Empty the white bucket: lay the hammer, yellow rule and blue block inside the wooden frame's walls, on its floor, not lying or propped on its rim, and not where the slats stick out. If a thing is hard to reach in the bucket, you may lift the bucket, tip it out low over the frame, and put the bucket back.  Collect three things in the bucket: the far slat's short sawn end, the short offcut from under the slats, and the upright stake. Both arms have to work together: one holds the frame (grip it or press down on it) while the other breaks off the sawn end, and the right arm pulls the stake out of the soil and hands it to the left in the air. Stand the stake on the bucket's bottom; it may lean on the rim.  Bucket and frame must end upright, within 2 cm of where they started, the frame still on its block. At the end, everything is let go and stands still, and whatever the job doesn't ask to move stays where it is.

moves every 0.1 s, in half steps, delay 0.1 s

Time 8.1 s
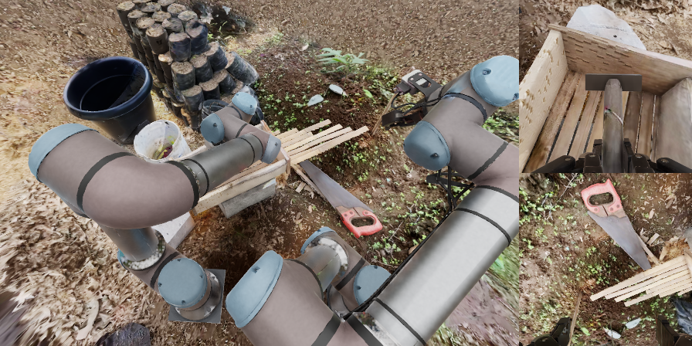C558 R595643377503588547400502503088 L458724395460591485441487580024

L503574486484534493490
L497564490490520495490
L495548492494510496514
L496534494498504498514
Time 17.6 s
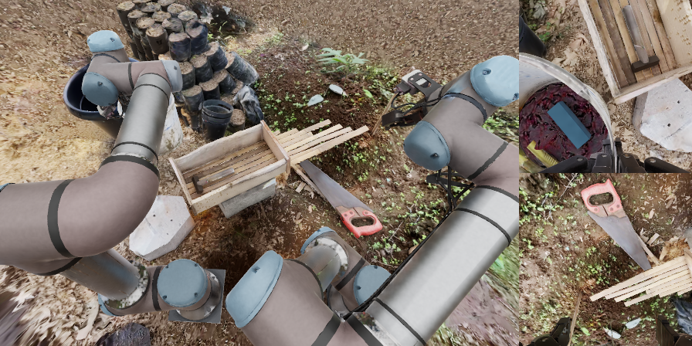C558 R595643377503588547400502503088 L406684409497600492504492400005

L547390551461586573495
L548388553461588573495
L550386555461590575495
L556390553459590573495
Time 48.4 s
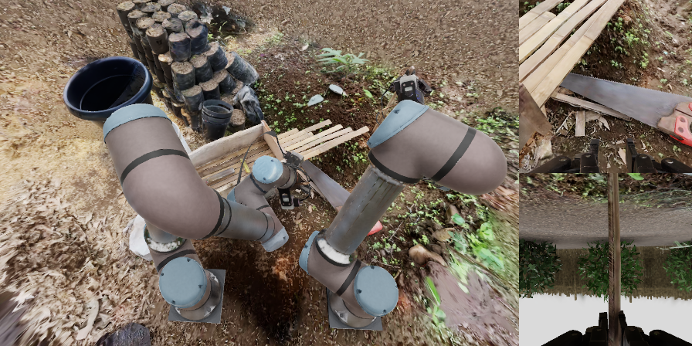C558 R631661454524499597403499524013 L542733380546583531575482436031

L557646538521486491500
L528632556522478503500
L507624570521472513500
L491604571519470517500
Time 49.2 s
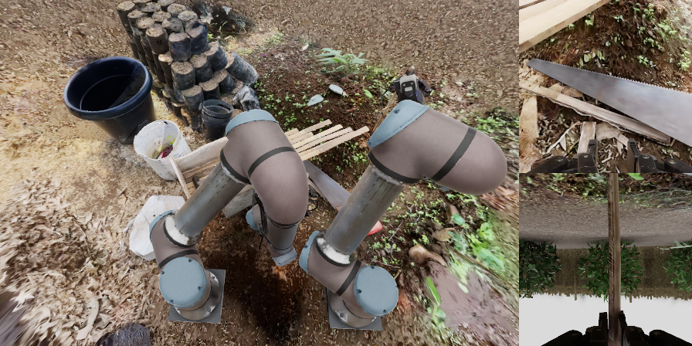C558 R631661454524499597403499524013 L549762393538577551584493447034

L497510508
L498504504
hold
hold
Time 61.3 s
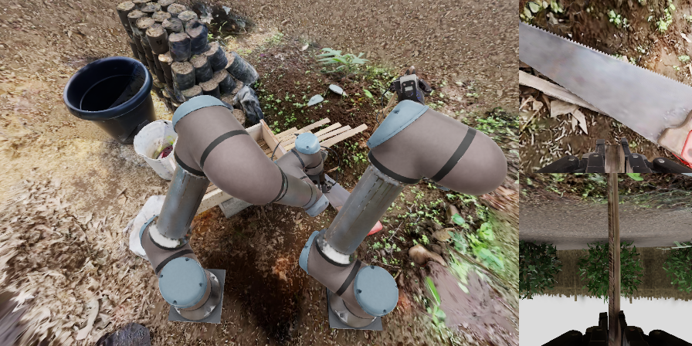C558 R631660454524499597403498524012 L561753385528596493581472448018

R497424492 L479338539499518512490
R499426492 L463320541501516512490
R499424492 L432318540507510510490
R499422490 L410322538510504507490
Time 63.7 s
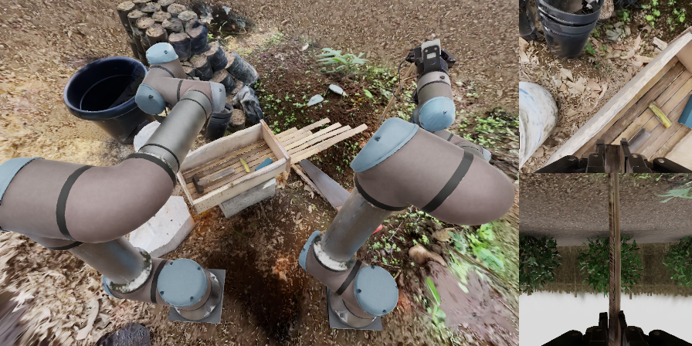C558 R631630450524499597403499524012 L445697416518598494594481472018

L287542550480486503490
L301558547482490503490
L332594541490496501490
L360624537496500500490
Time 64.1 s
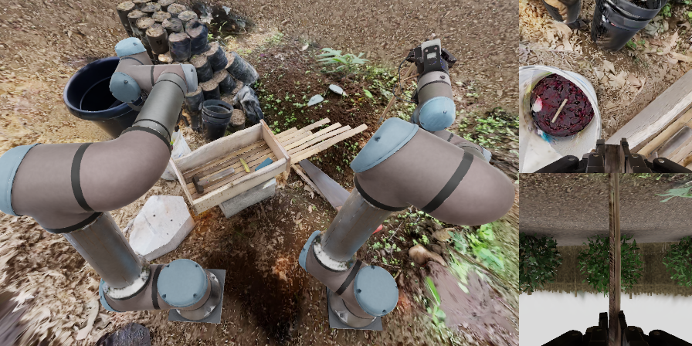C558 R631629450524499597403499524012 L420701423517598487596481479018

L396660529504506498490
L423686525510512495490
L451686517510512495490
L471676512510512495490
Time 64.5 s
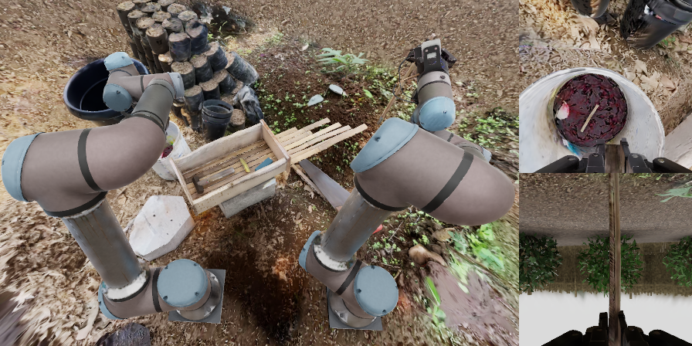C558 R631629450524499597403499524012 L406718427517598487595480478018

L488654507506508498490
L498636504504506498490
L504618502
L508606499
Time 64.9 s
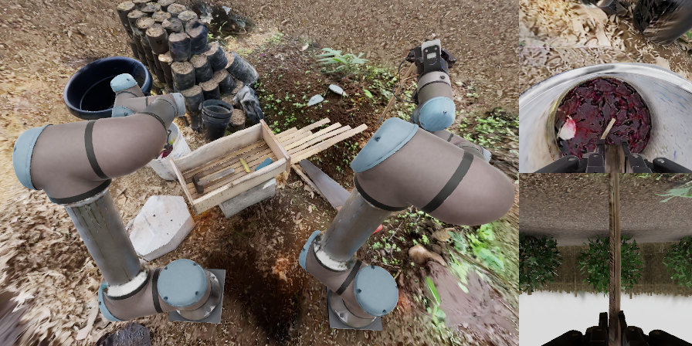C558 R631630450524499597403499524012 L403737428518598490594480473018

L508578499500502500514
L508554497500500500512
L506532498500500500512
L504518498500500500512
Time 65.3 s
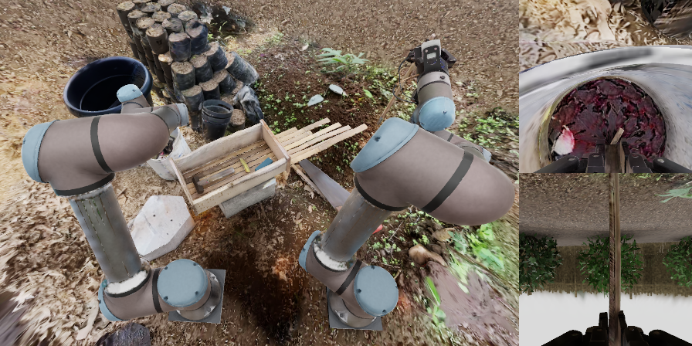C558 R631630450524499597403499524012 L404746428518598490594480473019

L504512498500500500510
L502508498
L502506498
L502506498
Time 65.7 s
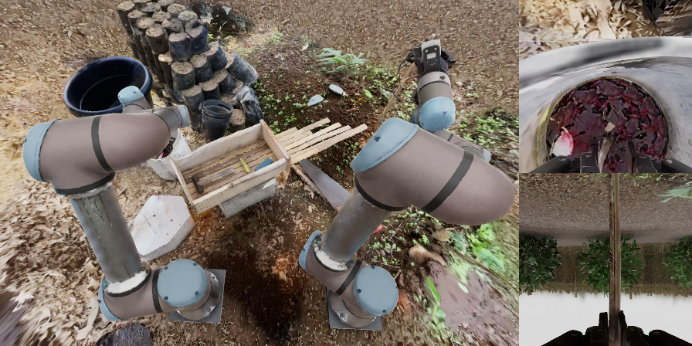C558 R631630450524499597403499524012 L404748428518598491594480473030

L502506498
L502506498
R474498500506498502490 L496478496
R448496497510496503490 L492450495
R395494495520492505490 L491408493502498496500
R355494493528488506490 L492370497504498494500
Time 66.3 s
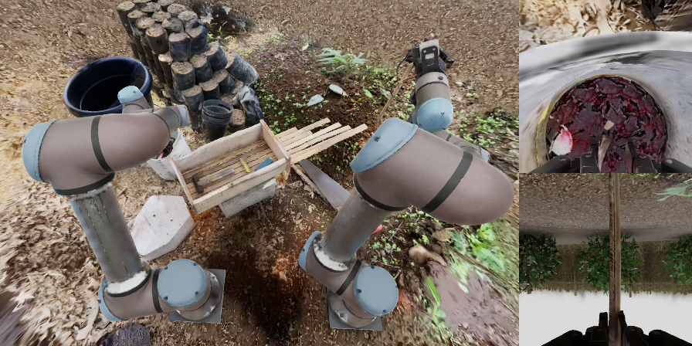C558 R628629450524497597403498524012 L404746428518598490594480473030

R317492490537484508490 L510336495507498484500
R293490489541482507490 L526312496510500475500
R277490486541480509490 L552302499522508471500
R271490485539478512490 L574298499534518468500
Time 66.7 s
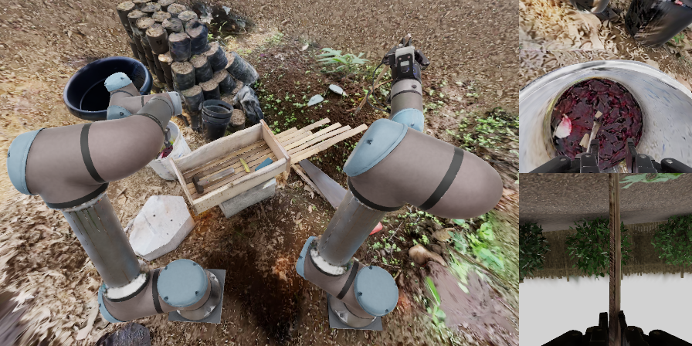C558 R608628449518484597402492517012 L404728427524597493593475473030

R266490481533476516490 L602302503550534467505
R264492481527474518490 L623308506564546468505
R264494479517472521490 L641314505574556469508
R262496479508470524490 L651316506582560469508
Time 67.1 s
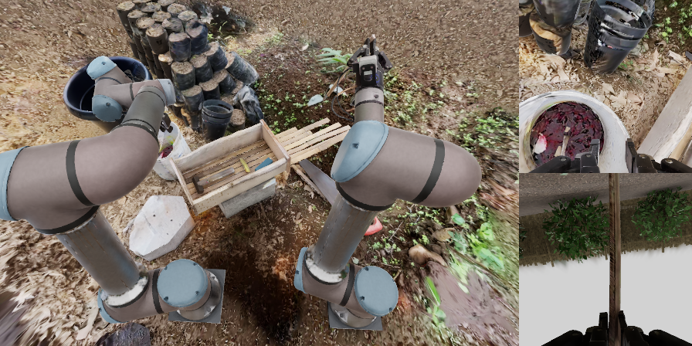C558 R580627448510471595401485506012 L415705428537593507585469457032

R262498477498466526490 L655318506584564470507
R262498477488462529490 L657318506586564470505
R262500475482460531490 L657318506586566470506
R262496473478458531490 L657318506588566470505
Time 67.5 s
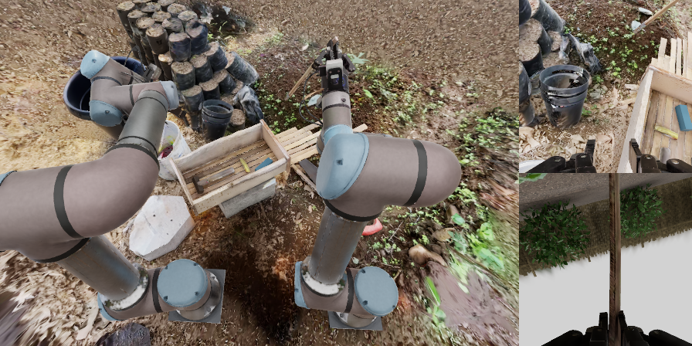C558 R552627446500472596404475493012 L434683429553581526567479428039

R262496473474458532490 L657316506586564472506
R262496473474456532490 L657316506585562474505
R270496475474458530490 L649324506571550481500
R280496474474460530490 L639332509559540488500
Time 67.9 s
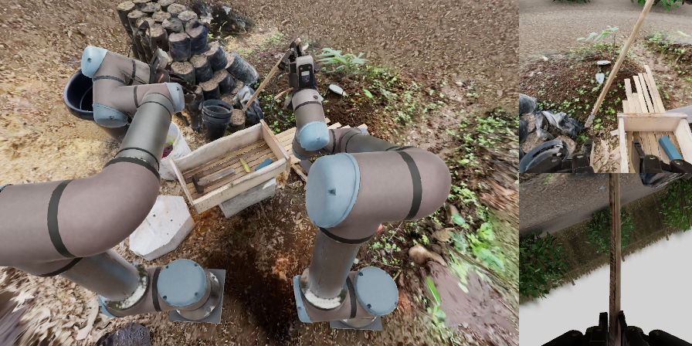C558 R523627443486480597410461479012 L452661431570563535543502410044

R316496478479466523490 L617356510542526495500
R349496482483472521490 L595378512530516500500
R397498487489482513490 L565416508518508501500
R435500492493488509490 L540446505510504501500
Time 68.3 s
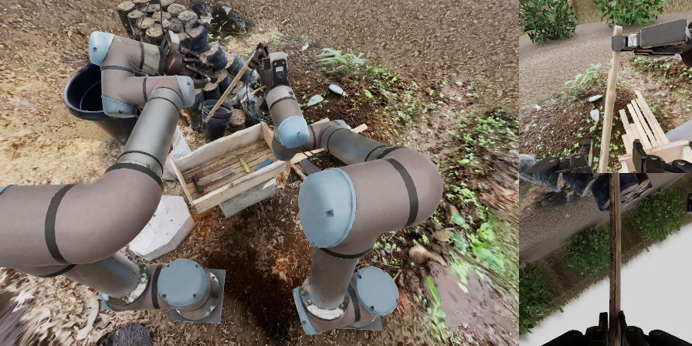C558 R500627440474487596419449471012 L467644432576553537532519407046

R466500496496494504490 L522470503506502502500
R482500499 L510484501
R492500499 L504492502
R496500500 L502494502
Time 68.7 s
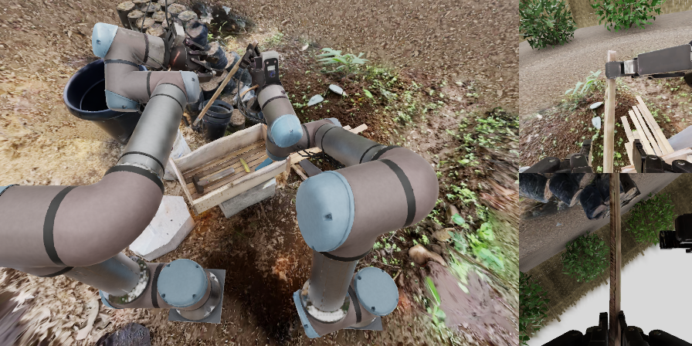C558 R494627440470489595421447469012 L471639433577552538530522407046

L502496502
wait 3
L519508509
L539518517
L556530526502502500500
L568542530
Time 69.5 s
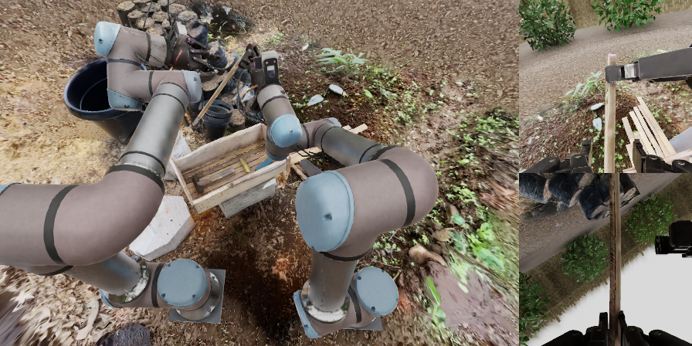C558 R494627440470489595421446469012 L473639434576552538530523408046

L568544532
L566546530
L547534521500500502460
L531524514498500502460
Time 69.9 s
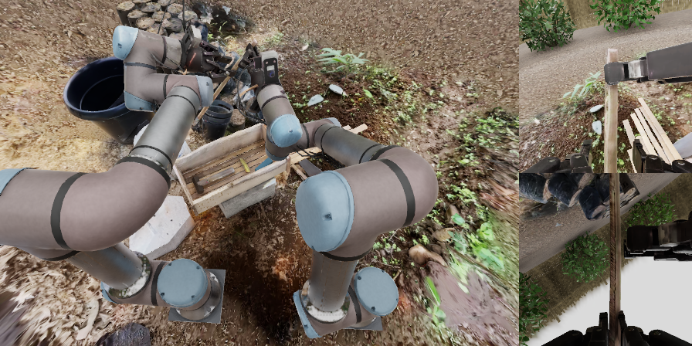C558 R494627440470489595422446469012 L481644437577552538529524407046

L516516507498500502460
L506510504
L502506502500500500465
L500504502500500500479
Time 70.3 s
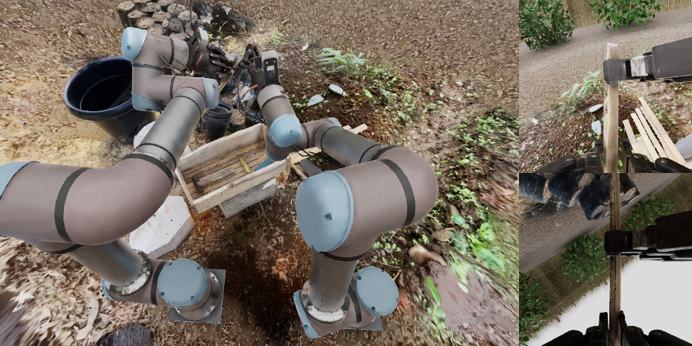C558 R494627440470489595422446469012 L483646438576552538529524407018

L500504500500500500486
L500504500500500500486
L500504500500500500486
hold
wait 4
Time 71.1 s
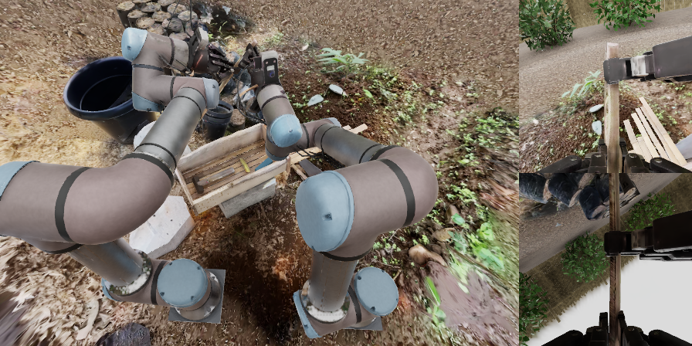C558 R494627440470489595422446469012 L484646439576552538529524408014

hold
R500500500500500500538 L500500500
R500498498500500500538 L500498500
R500498498500500500538
R500498498500500500538
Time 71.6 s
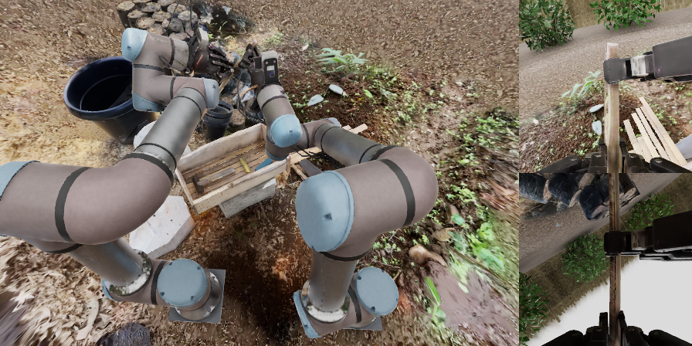C558 R494627440470489595422446469014 L484646439576552538529524408014

R507502478500500500533 L472498506498498500490
R515504455500500500518 L447500509494494498490
R533508426 L393504517488488499490
R552512404 L349508522482484499490
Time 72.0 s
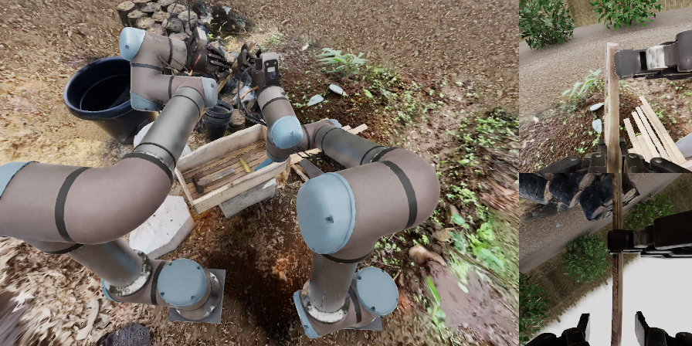C558 R495627438470489595421446469050 L481646439576553538530523407014

R585516396 L313514526478480499490
R613520394 L291520528476478498490
R634522405 L299544523476480498490
R645524414 L311566518478480497490
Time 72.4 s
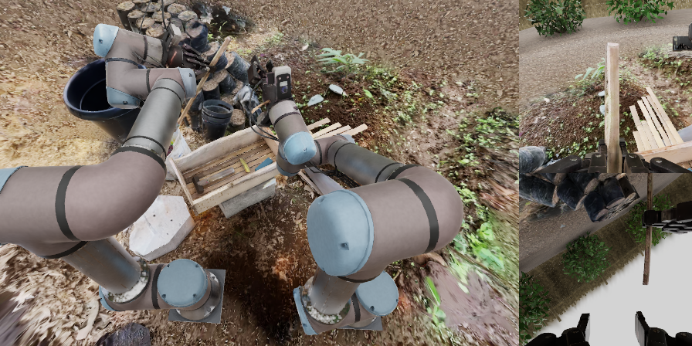C558 R504629426470489595421446469050 L461648442573556539537515408014

R628520432 L340602510482484499490
R611518445 L366630503484486499490
R576512463 L396650497488490499490
R547508477 L415662491490492499490
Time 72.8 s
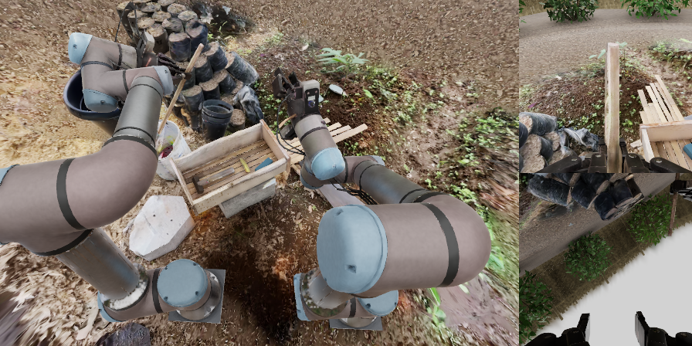C558 R519632417470489595421446469050 L441658444571559539544508410014

R525504488 L435664486494496498490
R512502495 L449664483
R506500498 L459656483
L467650482
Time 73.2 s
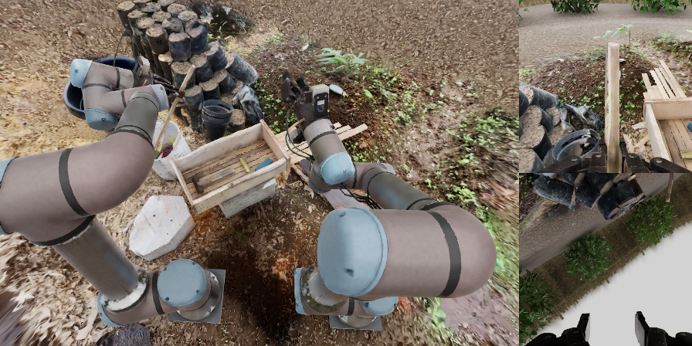C558 R524632415470489595421446469050 L432678443570560539546504411014

L473624486
L479602487
L483582489
L487570491
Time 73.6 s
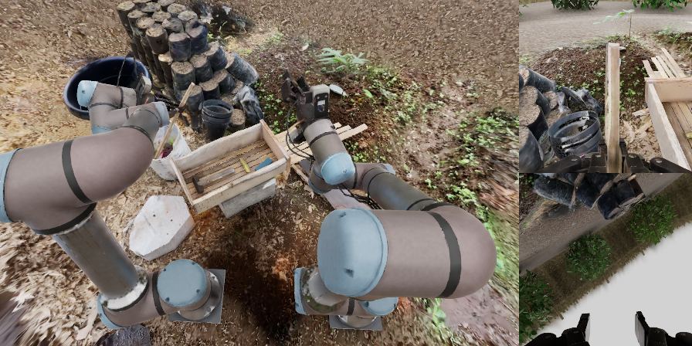C558 R524632415470489595421446469050 L428694441570560539546504411014

L491550493
L494532494
L496518496
L498508498
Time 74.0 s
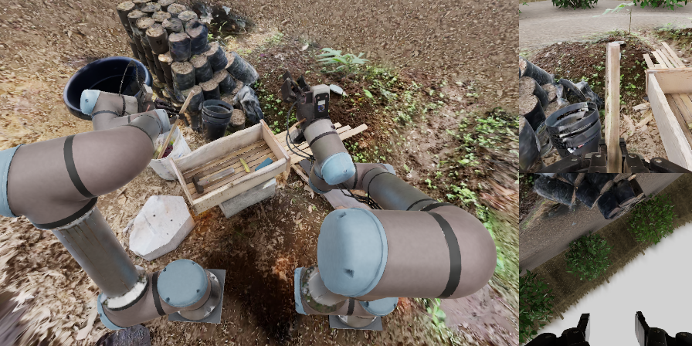C558 R524632415470489595422446469050 L427700440570560539546504411014

L498504500
hold
hold
L500500500500500500537
L500498502500500500537
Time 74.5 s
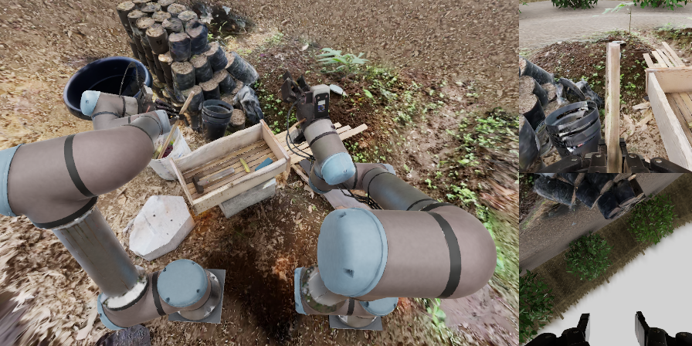C558 R524632415470489595422446469050 L427701440570560539546504411014

L500496502500500500537
L500496500500500500537
L479478489500500500530
L458460477500500500516
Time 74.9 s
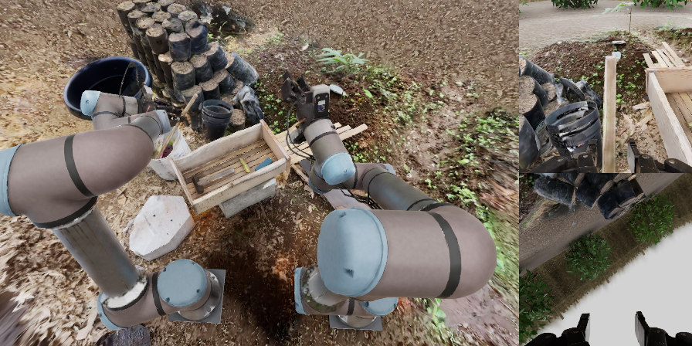C558 R524632415470489595422446469050 L427701440570560539546504411042

L435424456
L418394441
L415364423
L416342413
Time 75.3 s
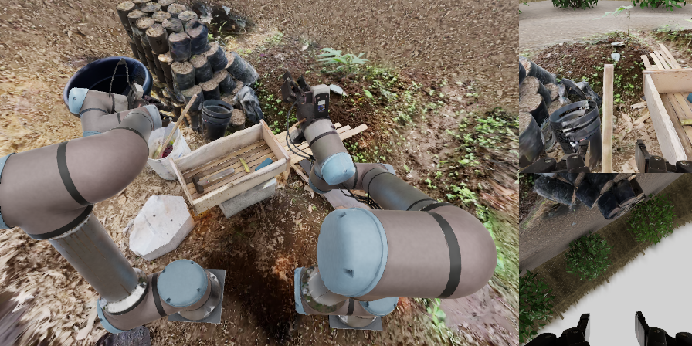C558 R524632415470489595422446469050 L420694436570560539546504411051

L430350416
L443364426
L462404446
L478436465
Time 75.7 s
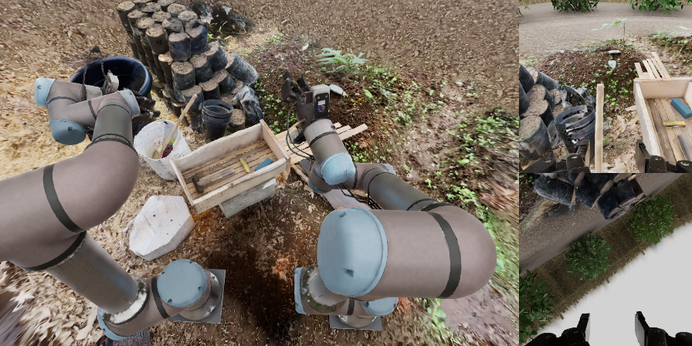C558 R524632415470489595422446469050 L411677427570560539546504411051

L489464481
L495480490
L498488496
L500492498
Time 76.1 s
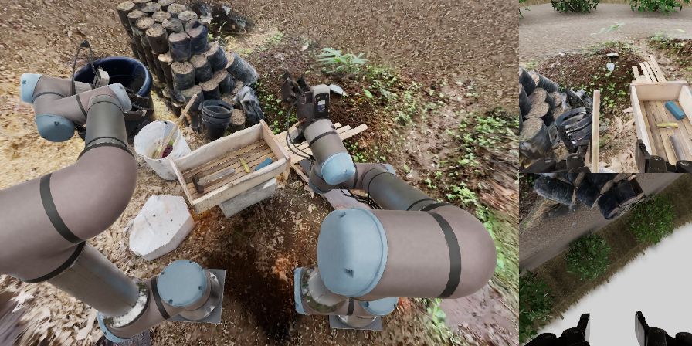C558 R524632415470489595422446469050 L409672423570560539546504411051

L500494500
L500494500
L500494500
L500494500
L500494500
L500494500
L500496500
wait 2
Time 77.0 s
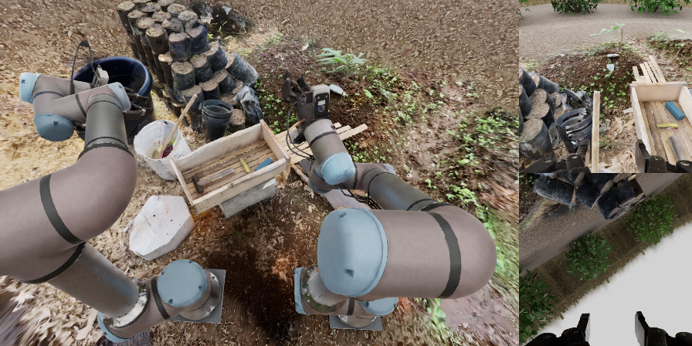C558 R524632415470489595422446469050 L409671423570560539546504411051

hold
hold
hold
hold
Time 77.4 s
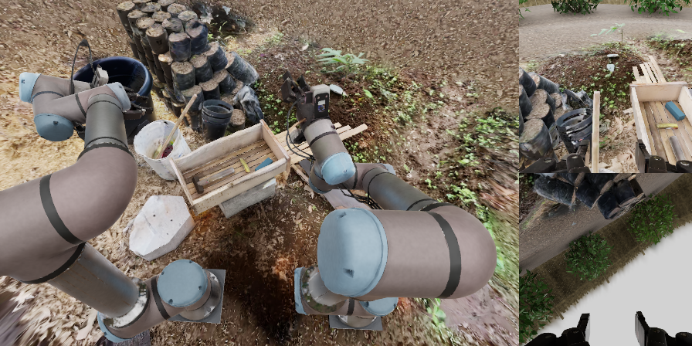C558 R524632415470489595422446469050 L409671423570560539546504411051

hold
hold
hold
hold
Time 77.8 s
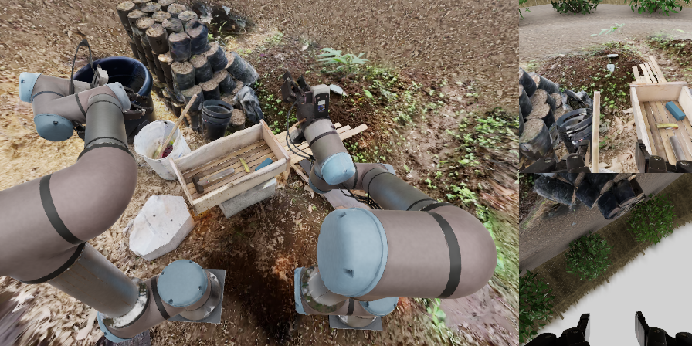C558 R524632415470489595422446469050 L409671423570560539546504411051

hold
hold
hold
hold
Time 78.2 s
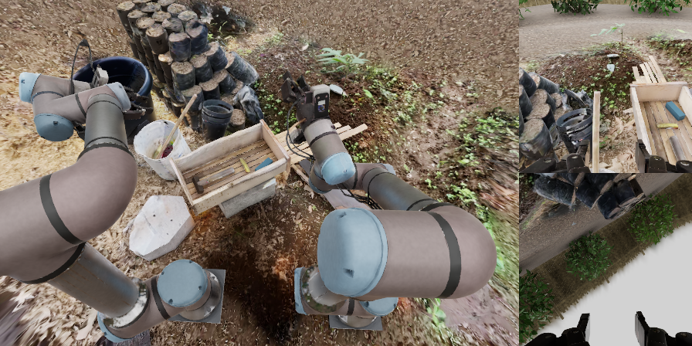C558 R524632415470489595422446469050 L409671423570560539546504411051

done
